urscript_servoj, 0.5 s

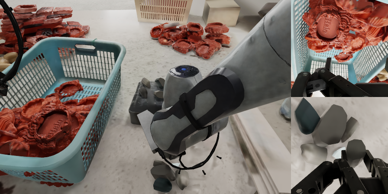R joints 45 8 -13 -147 6 155 100, 389 -71 62, 0 2 -100, 96 27 0, 34. L joints 3 -63 8 -160 5 125 4, 344 366 390, 47 1 -88, -2 100 0, 88. Camera -4 36 672, 75 -4 -66, -5 -100 0
servoj([0.7802, 0.1391, -0.2332, -2.5610, 0.0985, 2.7046, 1.7458]) # right
rq_move(157) # right
servoj([0.0481, -1.1065, 0.1321, -2.7985, 0.0842, 2.1851, 0.0730]) # left
rq_move(0) # left

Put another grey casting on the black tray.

servoj([0.7782, 0.0014, -0.2627, -2.5251, -0.0161, 2.5332, 1.8204]) # right
rq_move(254) # right
